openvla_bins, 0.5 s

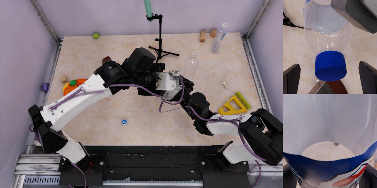R 150 -56 920, -48 -73 49, 57 -68 -46, 61. L 47 -51 796, 62 3 78, -5 100 1, 63. Camera 952, -4 -48 -87

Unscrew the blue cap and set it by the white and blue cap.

128 128 128 128 129 128 60 129 128 130 128 128 128 0
